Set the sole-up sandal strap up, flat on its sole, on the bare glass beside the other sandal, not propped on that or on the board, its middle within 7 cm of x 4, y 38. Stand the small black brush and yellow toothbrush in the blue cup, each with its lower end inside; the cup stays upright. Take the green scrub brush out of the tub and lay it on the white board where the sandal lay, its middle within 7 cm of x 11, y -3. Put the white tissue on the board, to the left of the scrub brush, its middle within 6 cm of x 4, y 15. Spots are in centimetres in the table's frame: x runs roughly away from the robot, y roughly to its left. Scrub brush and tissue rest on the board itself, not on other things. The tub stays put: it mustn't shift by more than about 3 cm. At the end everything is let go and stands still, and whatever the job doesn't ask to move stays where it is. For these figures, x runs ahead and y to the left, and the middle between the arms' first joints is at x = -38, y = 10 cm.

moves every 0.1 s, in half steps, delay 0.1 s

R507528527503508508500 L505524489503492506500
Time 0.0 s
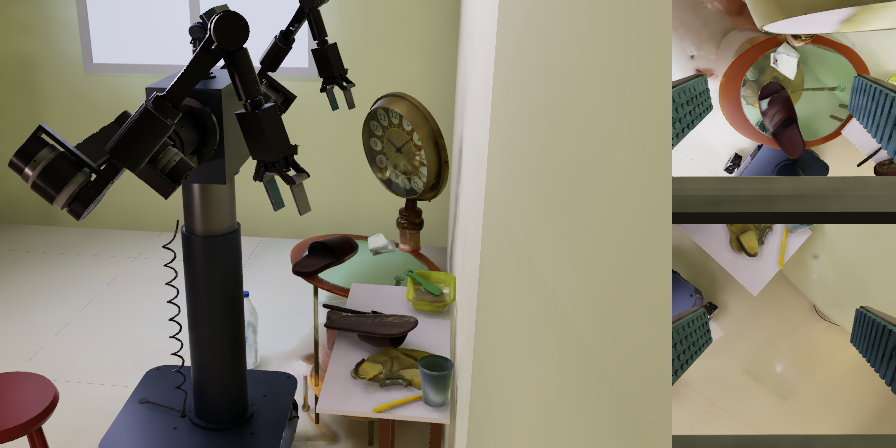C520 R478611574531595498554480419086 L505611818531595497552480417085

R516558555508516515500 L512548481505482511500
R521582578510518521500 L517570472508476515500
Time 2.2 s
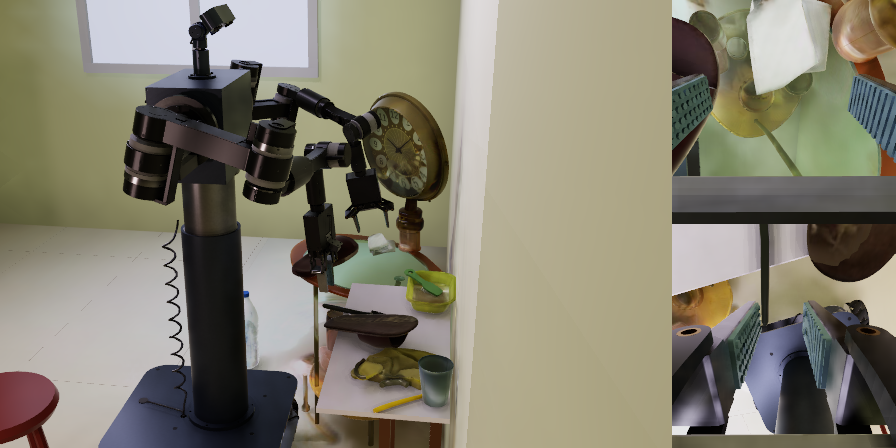C520 R493699686510599501458505409029 L529701796522595523597479493085

R494504519 L500500504
L500500504
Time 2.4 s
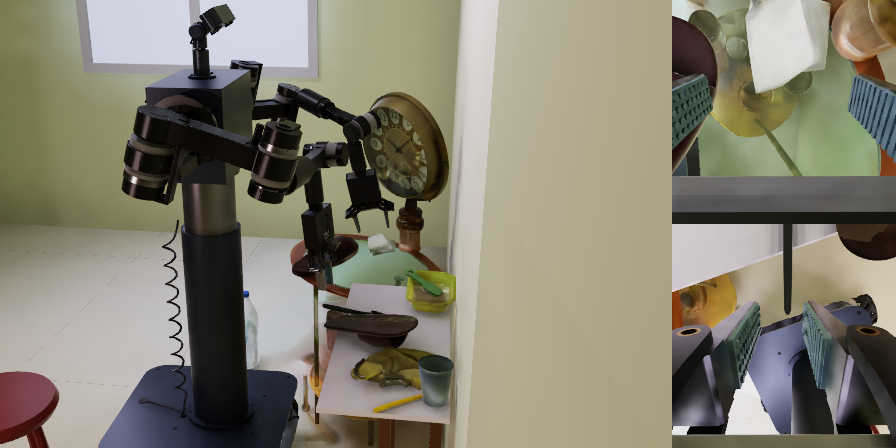C520 R491700691511599500456505410029 L529701795522595523597479493085

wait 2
R504522496 L509524509
R507542491498498498500 L518546516500498498500
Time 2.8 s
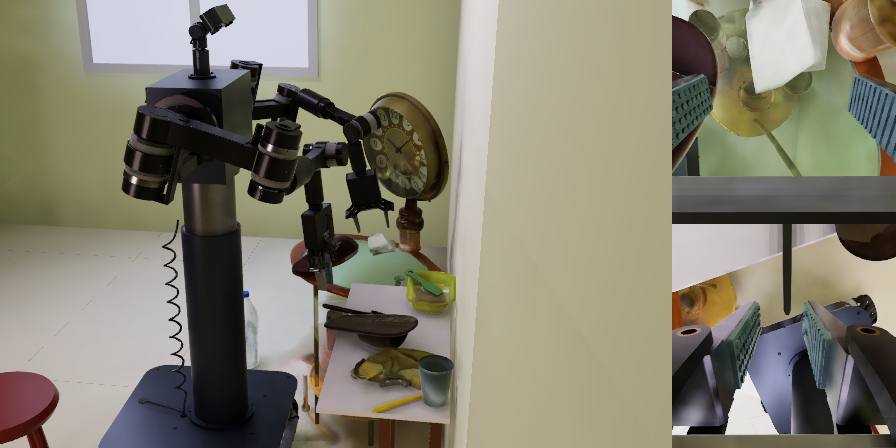C520 R492701691511599500456505411029 L530702796522595524597479493085

R507550491 L518554518
R506550495 L516552516
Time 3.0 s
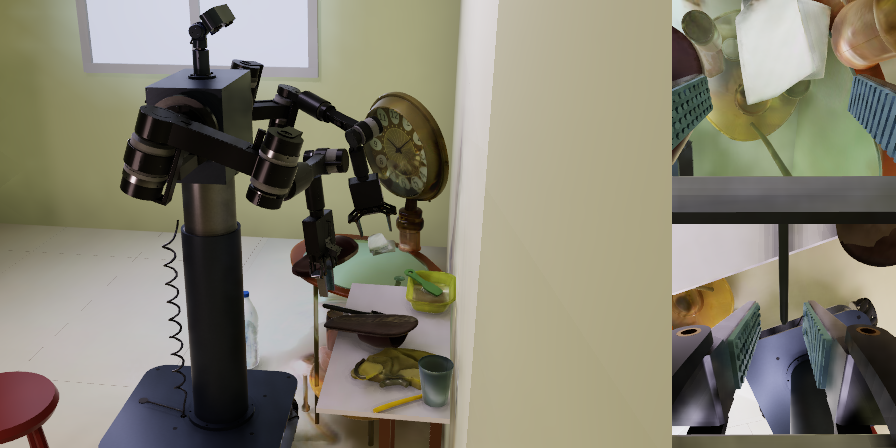C520 R493705689511599499456504410029 L532707798523594524597478494085

R504544498 L511546513
R502538498 L509540511
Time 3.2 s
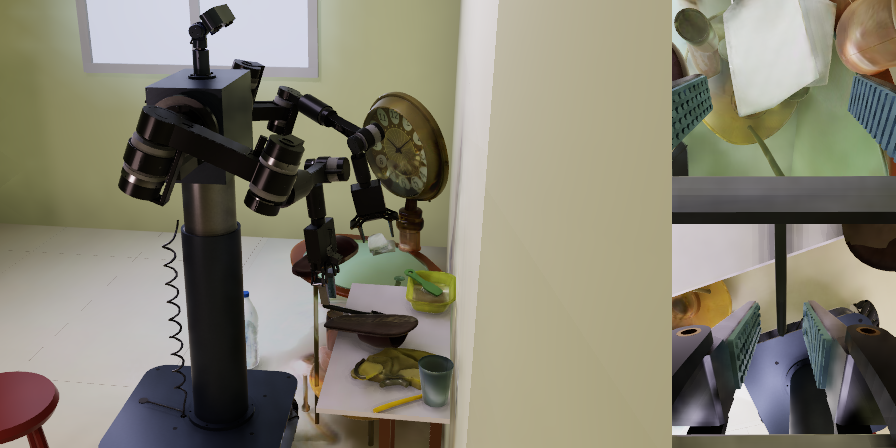C520 R494710689512599499456504410029 L534712800523594524597478495085

R502528500 L507530507
R502520500 L505524506
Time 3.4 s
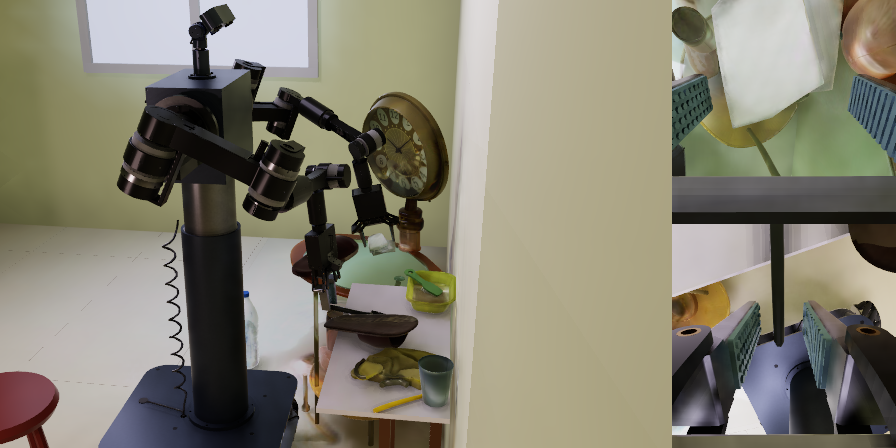C520 R494714688511599499456504410029 L534716801523594524597478495085

R500510500500500500470 L502512502502500498460
R500504500500500500470 L500504500502500498460
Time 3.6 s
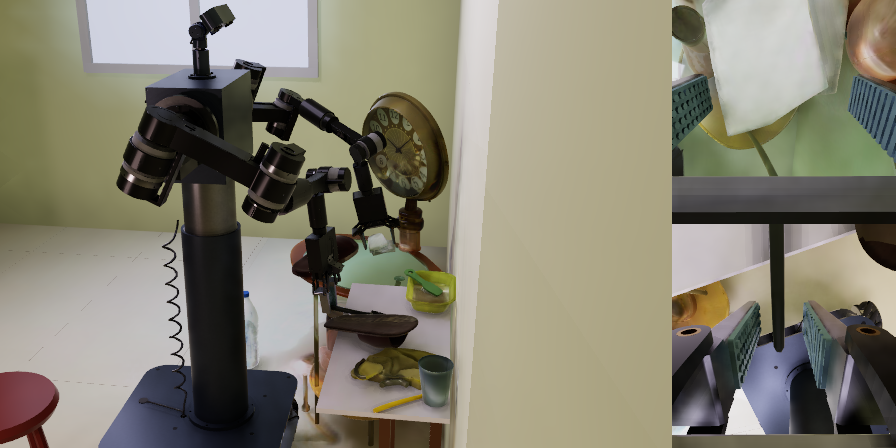C520 R494716688511599499456504410024 L535718801523594524597477495081

R500502500500500500481 L500502500500502500460
R500502500500500500493 L500500500500500500460
